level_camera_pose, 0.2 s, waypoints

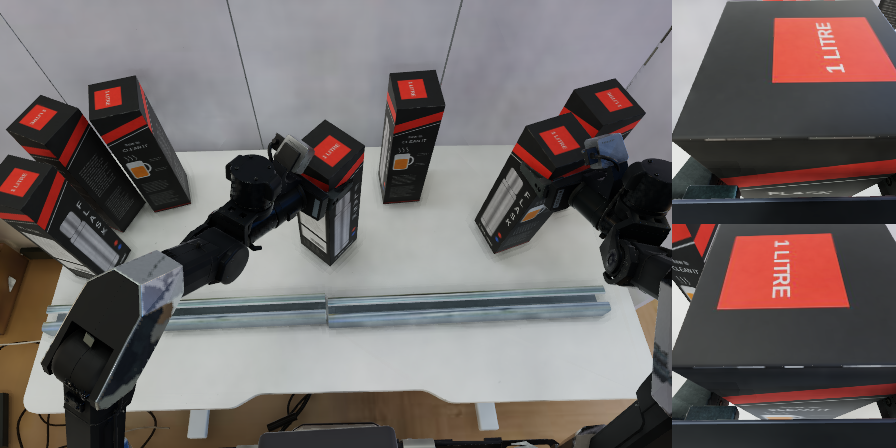R 345 613 460, -34 27 90, 94 0 35, 84. L -23 617 448, 63 28 73, 76 0 -65, 84. Camera 891, -1 87 49, 100 1 0
R586653365466527590594500535084 L494654362563528573576500435084

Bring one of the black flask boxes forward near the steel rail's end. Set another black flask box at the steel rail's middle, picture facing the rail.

R591654362469528591595501532078 L493654359573527563565500424077
